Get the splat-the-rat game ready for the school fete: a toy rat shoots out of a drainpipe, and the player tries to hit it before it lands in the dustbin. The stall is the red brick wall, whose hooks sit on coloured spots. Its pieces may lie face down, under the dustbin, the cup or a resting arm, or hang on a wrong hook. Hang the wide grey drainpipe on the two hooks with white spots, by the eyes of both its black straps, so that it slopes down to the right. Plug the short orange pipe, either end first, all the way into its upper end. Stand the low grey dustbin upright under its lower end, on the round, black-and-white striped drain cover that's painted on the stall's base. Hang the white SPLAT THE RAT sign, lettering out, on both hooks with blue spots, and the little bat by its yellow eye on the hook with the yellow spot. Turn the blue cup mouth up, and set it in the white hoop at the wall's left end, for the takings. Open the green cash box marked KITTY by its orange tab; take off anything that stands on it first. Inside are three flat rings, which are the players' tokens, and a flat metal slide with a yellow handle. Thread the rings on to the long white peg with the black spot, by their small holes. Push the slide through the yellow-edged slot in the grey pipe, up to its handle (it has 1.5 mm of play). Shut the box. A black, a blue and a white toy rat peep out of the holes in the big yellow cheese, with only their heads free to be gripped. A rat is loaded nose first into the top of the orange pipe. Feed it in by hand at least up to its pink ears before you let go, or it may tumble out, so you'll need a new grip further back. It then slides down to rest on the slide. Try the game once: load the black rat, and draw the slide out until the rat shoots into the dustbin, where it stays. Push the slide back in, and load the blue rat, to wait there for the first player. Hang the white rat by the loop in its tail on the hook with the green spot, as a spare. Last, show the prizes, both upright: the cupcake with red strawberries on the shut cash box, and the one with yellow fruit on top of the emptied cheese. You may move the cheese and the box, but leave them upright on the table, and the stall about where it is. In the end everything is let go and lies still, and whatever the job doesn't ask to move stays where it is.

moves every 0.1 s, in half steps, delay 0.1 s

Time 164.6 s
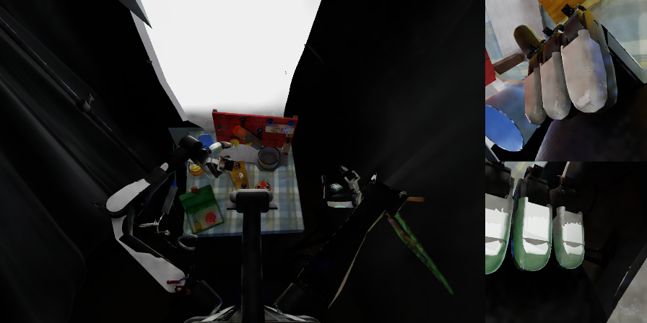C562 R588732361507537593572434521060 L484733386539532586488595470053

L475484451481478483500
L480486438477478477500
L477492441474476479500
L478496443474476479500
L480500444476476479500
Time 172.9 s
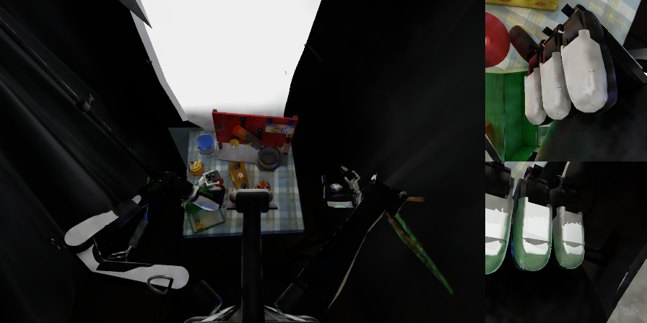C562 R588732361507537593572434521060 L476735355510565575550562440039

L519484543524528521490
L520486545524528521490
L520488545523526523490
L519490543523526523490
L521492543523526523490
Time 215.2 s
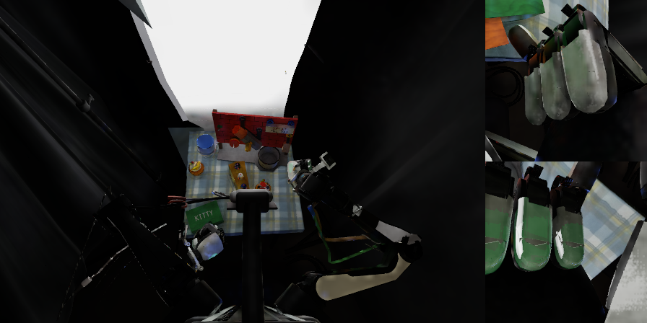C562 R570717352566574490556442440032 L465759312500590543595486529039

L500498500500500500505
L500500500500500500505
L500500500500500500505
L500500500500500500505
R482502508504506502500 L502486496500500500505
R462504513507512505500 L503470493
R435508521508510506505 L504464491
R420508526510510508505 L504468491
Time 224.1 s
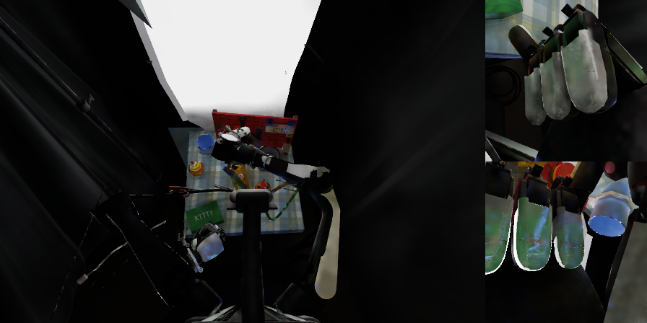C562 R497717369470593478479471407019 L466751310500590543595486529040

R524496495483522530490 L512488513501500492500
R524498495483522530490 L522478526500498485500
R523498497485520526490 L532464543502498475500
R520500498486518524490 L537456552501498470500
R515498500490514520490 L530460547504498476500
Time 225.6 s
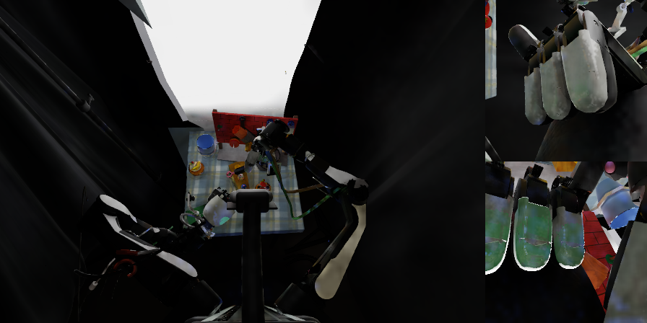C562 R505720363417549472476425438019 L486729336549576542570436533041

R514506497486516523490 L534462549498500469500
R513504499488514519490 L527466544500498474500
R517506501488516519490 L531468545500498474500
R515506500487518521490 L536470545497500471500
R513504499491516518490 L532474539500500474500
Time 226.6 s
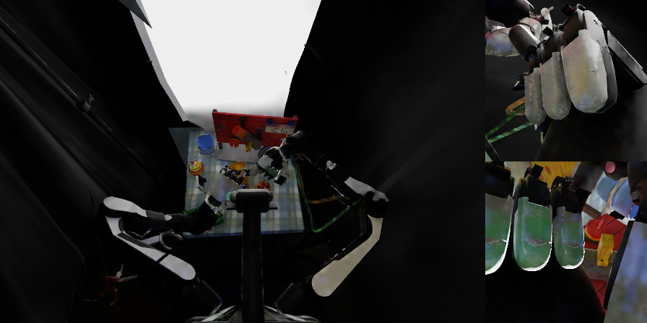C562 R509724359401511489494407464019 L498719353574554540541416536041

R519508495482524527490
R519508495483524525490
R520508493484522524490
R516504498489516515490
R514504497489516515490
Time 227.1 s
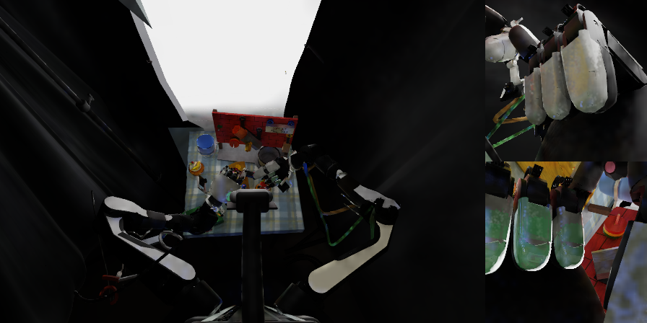C562 R512726357401489507510402480019 L498719353575553540540416537041

R510502496485518520490
R510504496488516514490
R512506496492512510490
R509502499494512510490
R504498500495510507490
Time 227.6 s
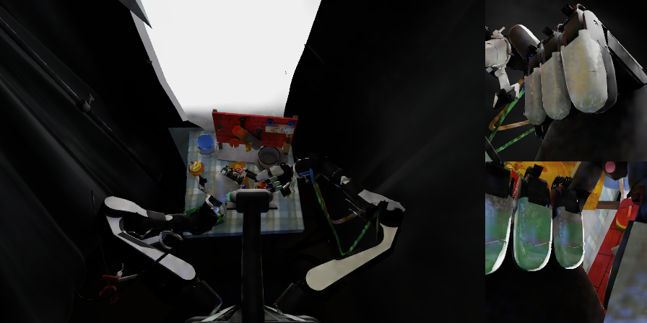C562 R513727355404478520520403489019 L498719353575553540540416536041

hold
hold
R500496504
R500498504
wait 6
L509508510
L518516518
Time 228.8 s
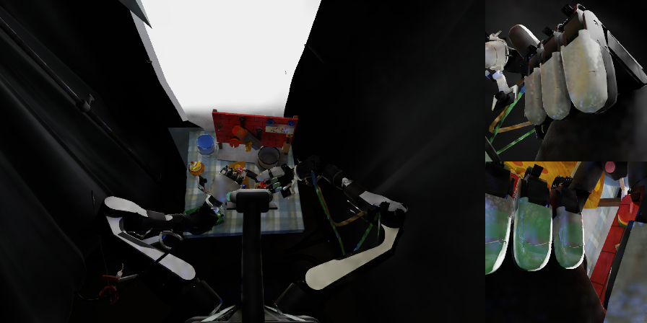C562 R514728355405477522521403490019 L498719353575553540540416536041

L517516516
L518516508
L518512508
L518512508
L512508503
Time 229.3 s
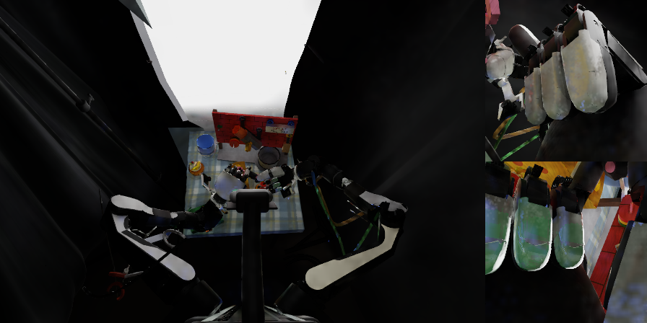C562 R514728355405477522521403490019 L502722356575553541540416536041

L510508502
L511508505
L513510505
L515510506
L511508505
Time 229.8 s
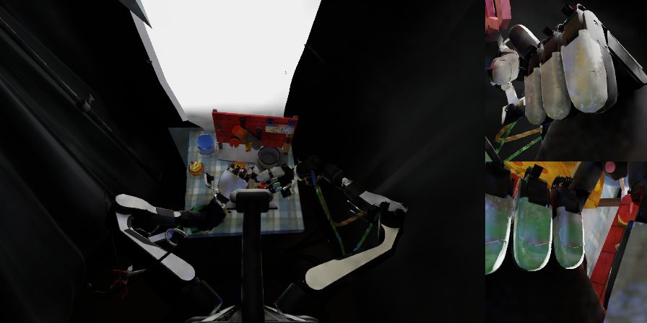C562 R514728355405477522521403490019 L504723357575553541540416536041

L506506502498500499460
L503504499500500500460
L501502498500500500470
L501502498500502500482
L501502498500502500482
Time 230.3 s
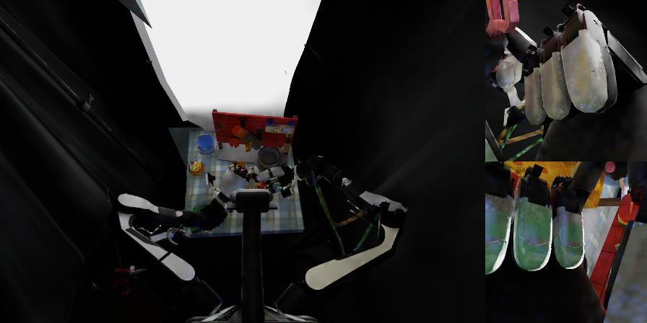C562 R514728355405477522521403490019 L505724358575553541540416537022

L500502500500500500482
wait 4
R500500500500500500523
R500498500500500500523
R500498500500500500519
R500500500500500500511
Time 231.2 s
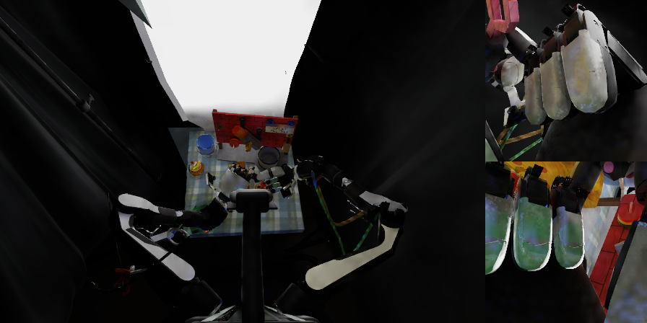C562 R514727355405477522521403489027 L506724358575553541539416536022

R500500500500500500508
R500500500500500500506
R500500500500500500505
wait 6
R512504496 L490486513502500505490
R524506495 L480474528507498509490
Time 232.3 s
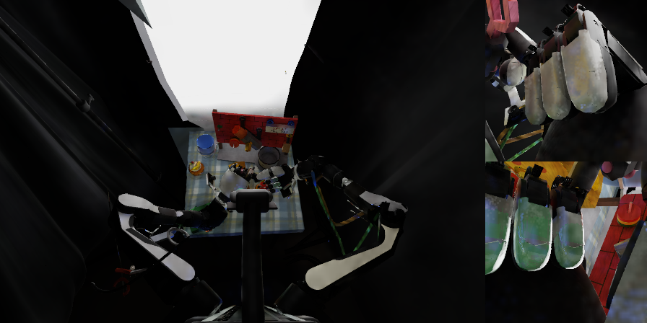C562 R514727355406476522522403489032 L506725358574554540541416537022

R540510493 L468458545514496514490
R549510492 L461450553515496517490
R550510495 L462452549515496517490
R562504497 L457452552515494517490
R574500498497500497500 L459452552515494517490
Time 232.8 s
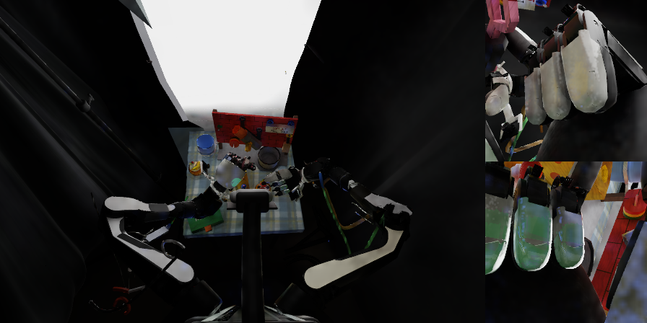C562 R522729352405476521522403489032 L500716367568557546549418530022

R575498501 L460452550515494517490
R578490506 L460454550515494517490
R578484506496502498500 L462454551513494516490
R584480506494500498500 L461454553513494516490
R556488506 L472468536511496511490
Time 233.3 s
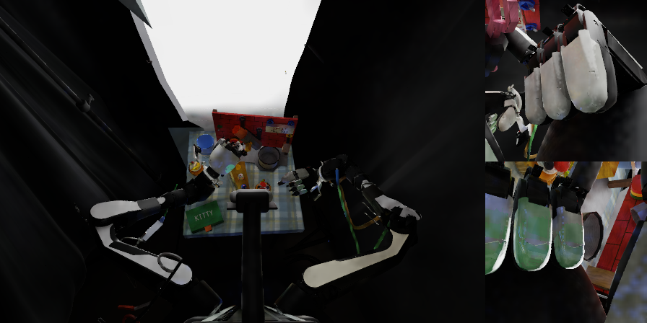C562 R539727352405478520521403492032 L492706378559561554559423523022

R553486507 L474472537510494513490
R560482505498500499500 L474468543511494515490
R574478504 L470458552515494517490
R555486508 L477472536509494510490
R552486506497502497500 L480480537508494512490
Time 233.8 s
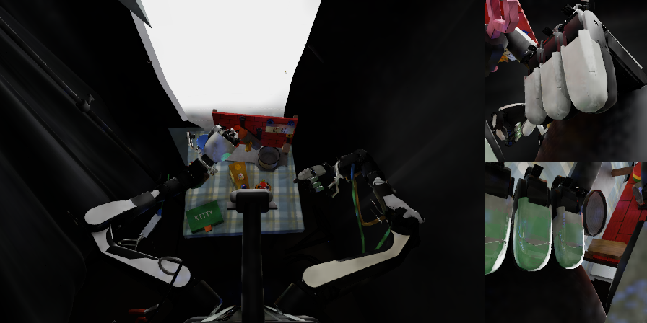C562 R553723353404479520520402493032 L486698388550561562567428518022

R551484502 L486484540509494515490
R551482502 L488480540510494513490
R545486506 L491486533506496511490
R535488504 L494488526505498509490
R527492503498500499500 L496492520506498507490
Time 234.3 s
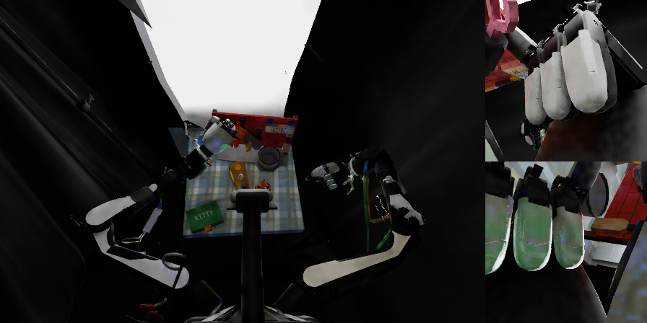C562 R564720354404480521519402494032 L483695396541562567573434517022

R520494499 L500494515504498506490
R517496501 L502498512502498505490
R514496502 L502496510503498503490
R514496502 L501496509503498503490
R513496501 L501496509503498503490
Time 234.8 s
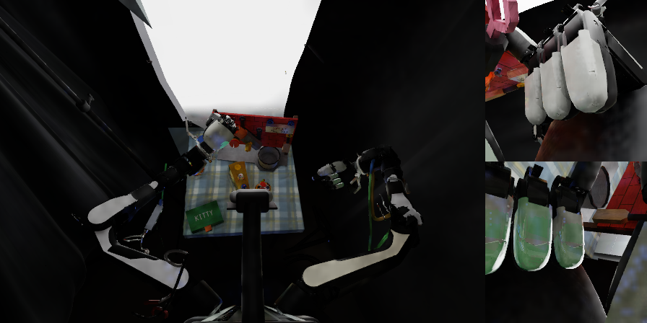C562 R569718354404481521519402495032 L482694399537562569576437517022

R513496501498500499500 L501496509505498504490
R506498500 L501498507
L501498503
hold
hold
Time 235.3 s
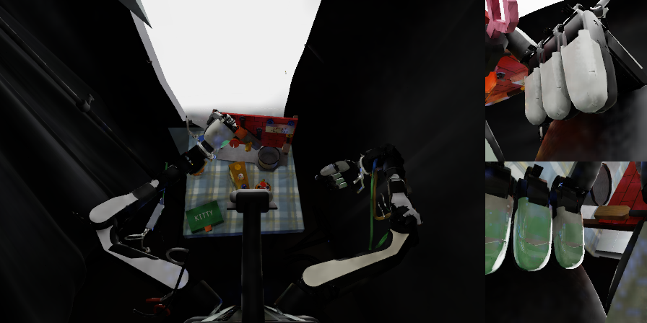C562 R571718354404481521518402496032 L482694400535562571577438516022

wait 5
L507502499495500502490
L514506497492498503490
L519516495490496504490
L527526492490498502490
L529530493493500501490
L526528495
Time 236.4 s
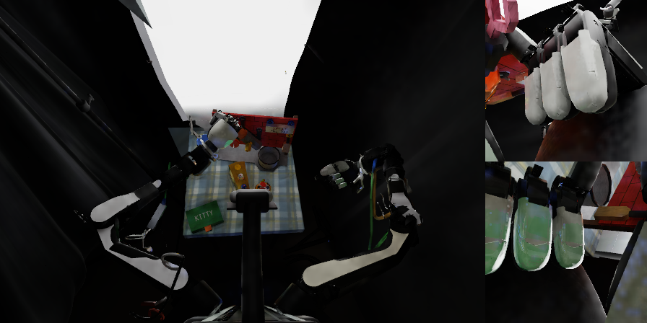C562 R571718354404481520518402496032 L485696400530566569578441521022

L519522497
L514516497
L513514499
L512516498
L514516497
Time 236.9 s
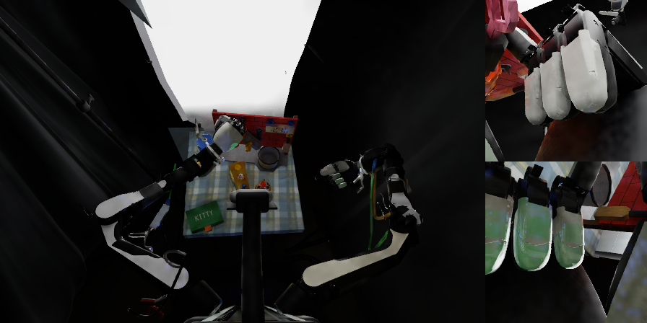C562 R571718354404481520518402496032 L489700399531566568578442521022

L512516498
L512516498
L509512499
L504508500
hold
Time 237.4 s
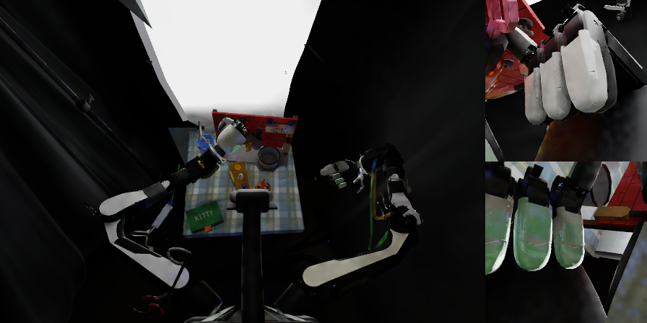C562 R571718354404481520518402496032 L491702399531566568578442521022

hold
hold
L500502500500500500523
L500502500500500500523
L500502500500500500519
L500502500500500500511
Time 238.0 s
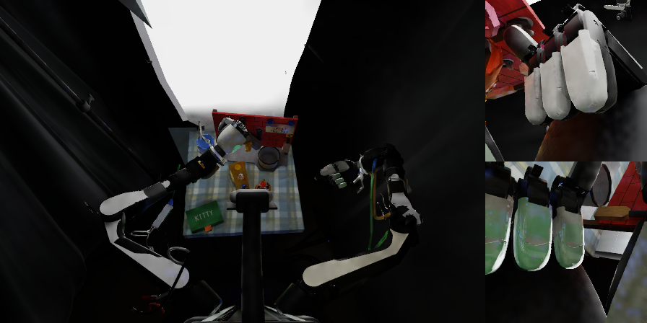C562 R571718354404481520518402496032 L491703399531566568578441521030

L500502500500500500508
L500500500500500500507
L500500500500500500506
L500500500500500500505
L500500500500500500505
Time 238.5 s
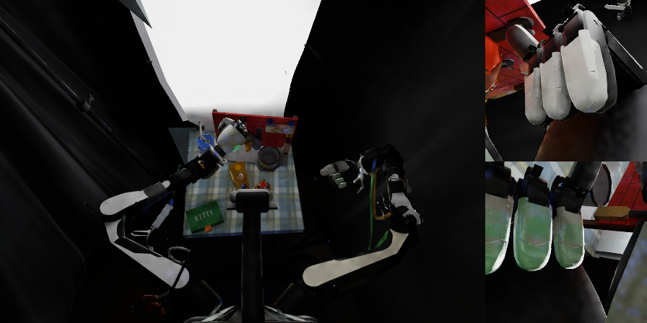C562 R571718354404481520518402496032 L491703399531566568578441521035

L500500500500500500505
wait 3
L497492492
L492484484
L488472471
L483462463
L494486461500512496505
L506514464499522493505
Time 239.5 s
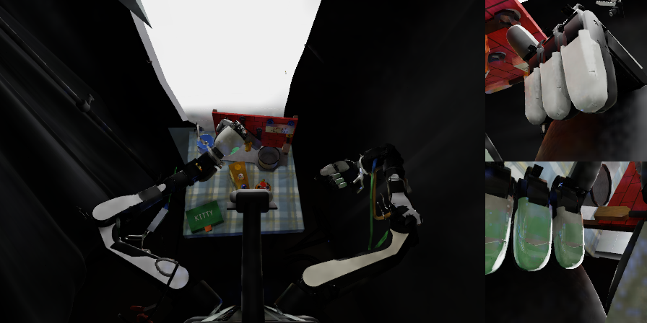C562 R571718354404481520518402496032 L490699393533566567578440520035

L516542466500526496506
L523552466498528495505
L521542474498522495505
L521534481500520496505
L520532482498520495505
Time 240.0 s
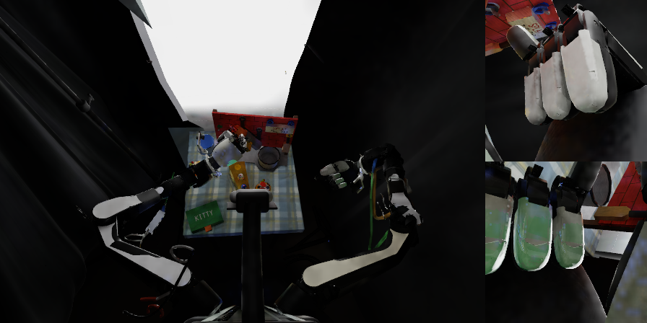C562 R571718354404481520518402496032 L494707385550566557577437506036

L518532483499518497505
L516526487499514497505
L513520488499510497505
L512516492499510497500
L511514494498508499500
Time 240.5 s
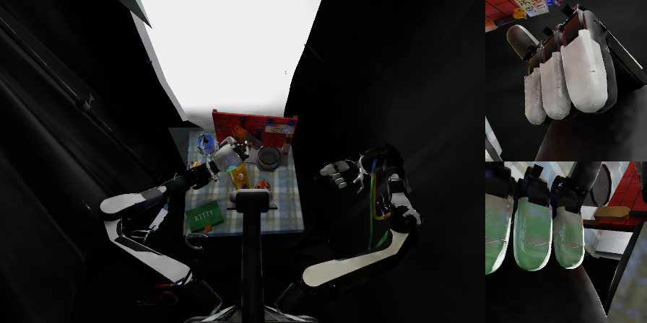C562 R571718354404481520518402496032 L498713382558565550576435497037

L510514498498508499500
L510514498499508497500
L510514498499508497500
L510512498498506499500
L505506498
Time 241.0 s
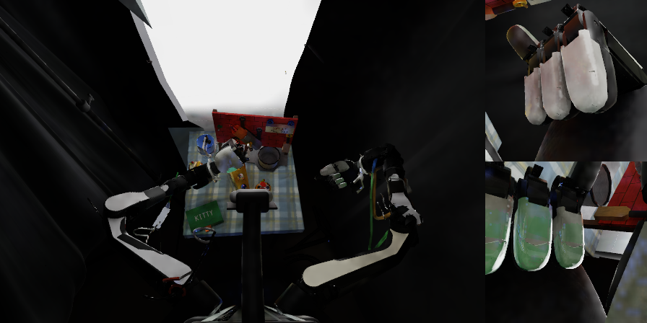C562 R571718354404481520518402496032 L500716382562565545574434493037

hold
hold
hold
L510512506
L517520511
L521524513
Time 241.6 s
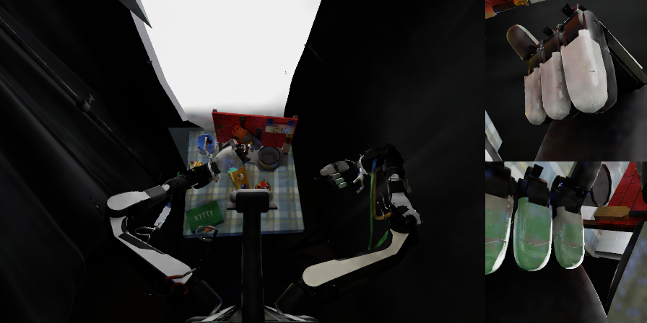C562 R571718354404481520518402496032 L501718382562565544574434493037

L517516507
L513512505
L512510507
L512512507
L512512507
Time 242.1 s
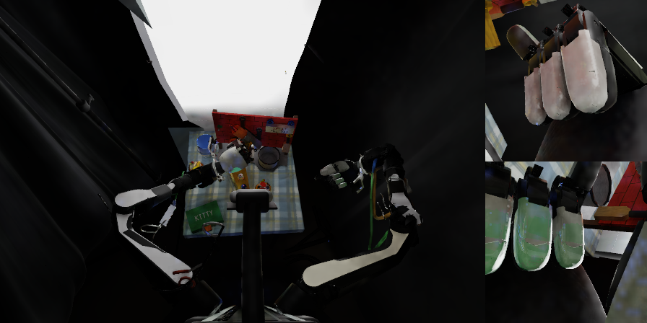C562 R571718354404481520518402496032 L504721384562565544575434492037

L511512505500502500500
L510512506
L508508506
L506504502498500499461
L503500499498500499461
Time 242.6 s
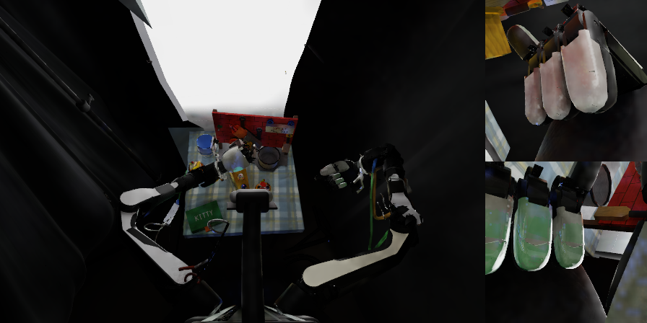C562 R571718354404481520518402496032 L506724386562565544575434492032

L500500500500500500474
L501500498500502500486
L500500500500500500486
L500500500500500500486
hold
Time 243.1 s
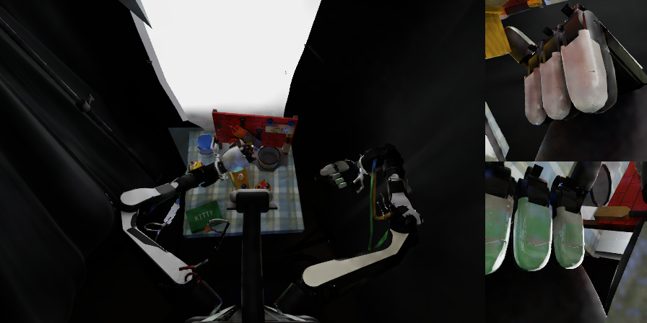C562 R571718354404481520518402496033 L506724386562565543574434492018

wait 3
L500498496
L498498490
L496500483
L497500475
L496500472
L498500473
L497502481
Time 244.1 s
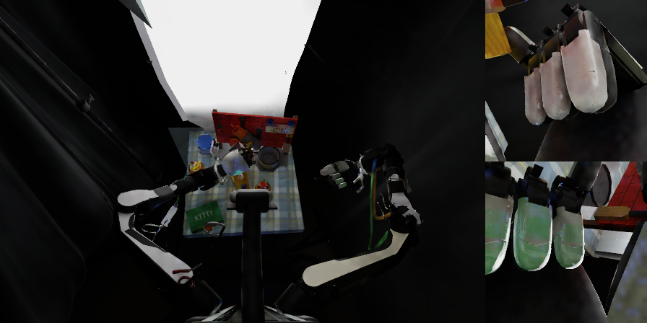C562 R571718354404481520518402496033 L506724381562565544574434492018

L498502484
L498500484
L499500482
L499502487
L498502488
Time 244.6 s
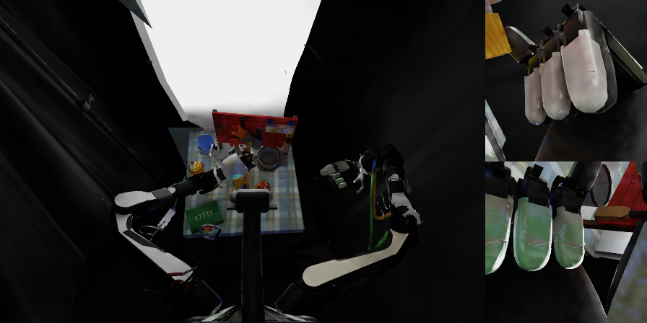C562 R571718354404481520518402496033 L505723378562565544574434492018

L499502487
L498500488
L500500494
L499500497
hold
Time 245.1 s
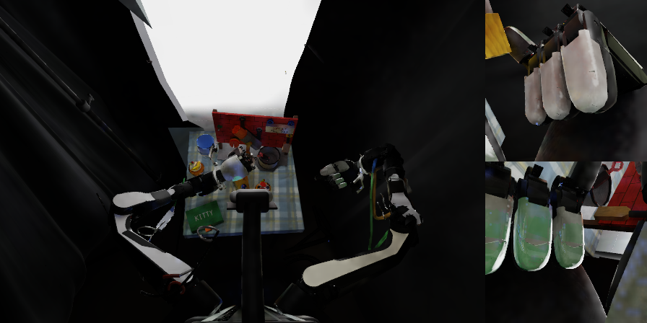C562 R571718354404481520518402496033 L505724376562565544574434492018

hold
hold
hold
hold
hold
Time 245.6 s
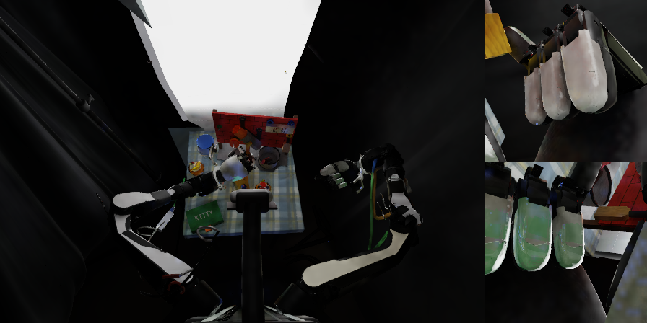C562 R571718354404481520518402496033 L505724376562565544574434492018

hold
hold
hold
L503502514
L506502528
L505500526
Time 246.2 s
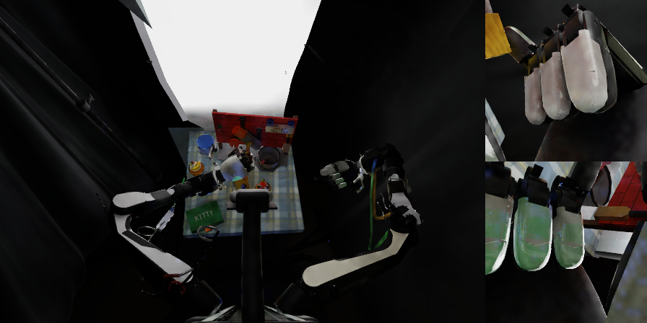C562 R571718354404481520518402496033 L505724377563565543574434492018

L505500526
L505500526
L505500526
L504500517
L503500514
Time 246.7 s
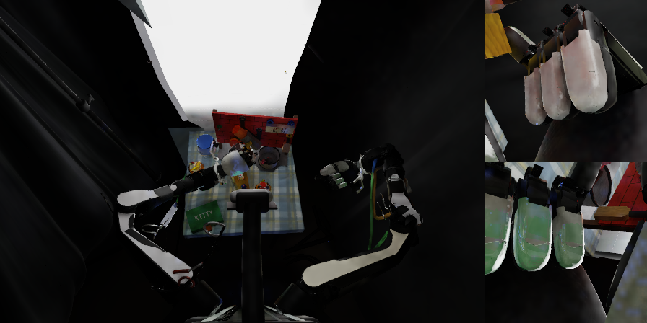C562 R571718354404481520518402496033 L506724382563565543574434492018

L502500516
L502500520
L502500520
L502500516
L502500510
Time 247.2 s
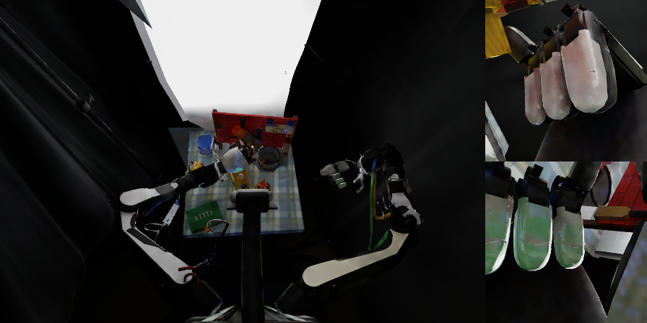C562 R571718354404481520518402496033 L506724385563565543574434492018

L502500505
hold
hold
hold
hold
hold
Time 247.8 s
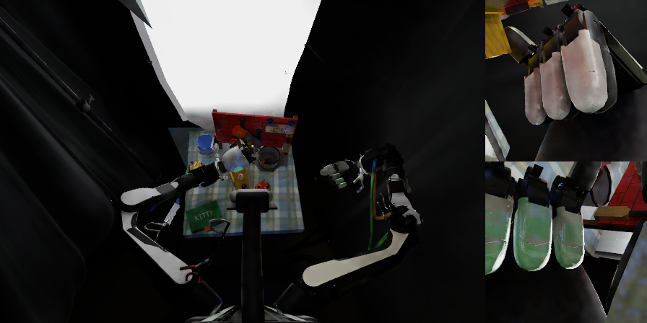C562 R571718354404481520518402496033 L506724386563565543574434492018

hold
L500500500500500500523
L500500500500500500523
L500500500500500500519
L500498500501500498511
L500496500501500498508
L500498500500500500506
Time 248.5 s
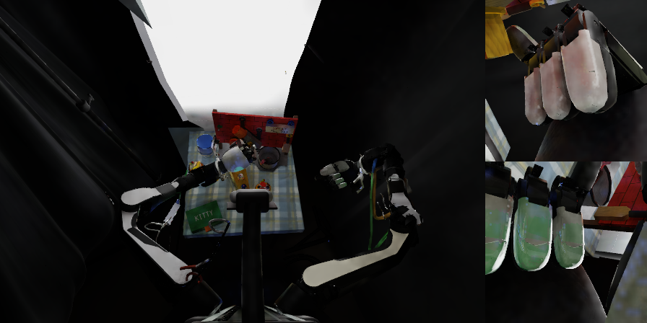C562 R571718354404481520518402496033 L506724386562565543575434492030

L498498499500500500505
L500498500500500500505
L500498500500500500505
L500500500500500500505
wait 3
L492492494
L483484489
L471470481501502503500
L462460476
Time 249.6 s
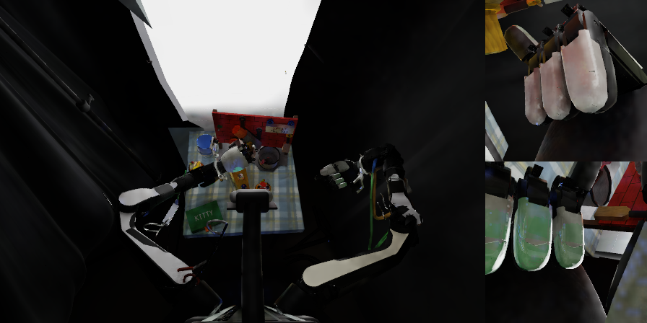C562 R571718354404481520518402496033 L505722384562566542575434492031

L467470471499510513505
L477486467495518522505
L483502467496520531507
L490510466495522533507
L494516461495522533509
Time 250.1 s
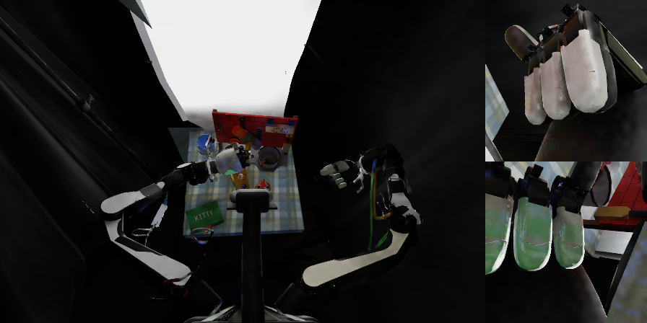C562 R571718354404481520518402496033 L501720376557577530582445484033

L497518460496522531508
L500520459495522533509
L502520460497522533508
L502518458498524532509
L505520457496524531507
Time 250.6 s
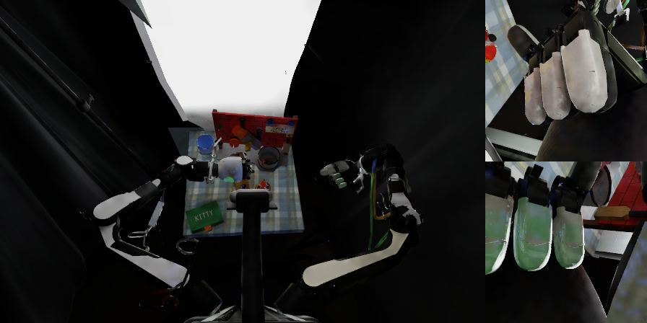C562 R571718354404481520518402496033 L500726365537592514590468471038

L506520459496522531506
L508516464497520527506
L510510470499518519505
L510508476499514517505
L507510479498512516505
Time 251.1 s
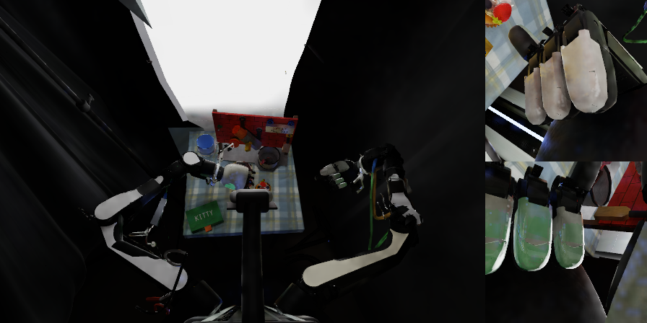C562 R571718354404481520518402496033 L500730357516599505590487458040

L508508482498512514505
L507508483499510513505
L507506488500508511500
L505508487497510512500
L505508487497510514500
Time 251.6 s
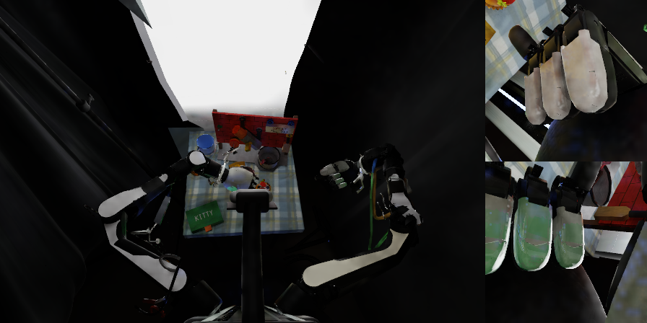C562 R571718354404481520518402496033 L501733353505600502588497452041

L506506492500508511500
L505502498502504505500
hold
hold
hold
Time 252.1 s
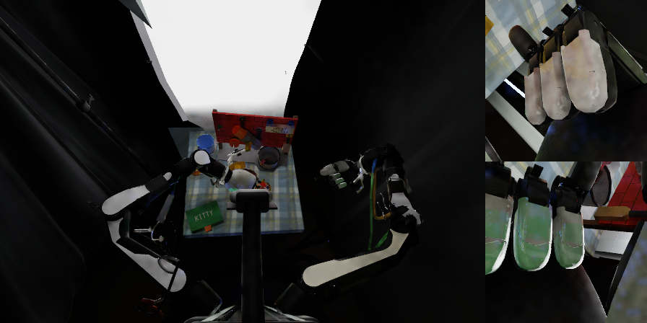C562 R571718354404481520518402496033 L502734351499600501586502449041

hold
L500516500
L500530500
L498536499498500499500
L498524499
L497518501
L499516502
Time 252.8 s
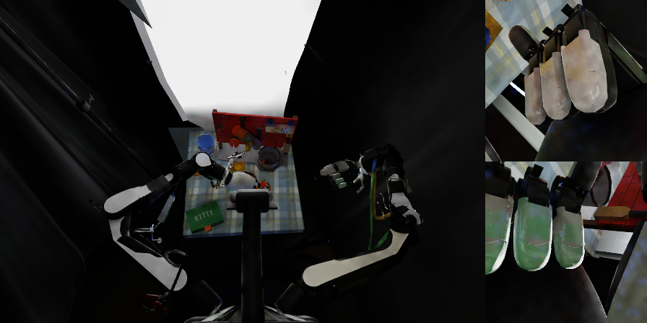C562 R571718354404481520518402496033 L502739351499600501585502448041

L497520501
L498520499
L500518500
L500518500
L499514502
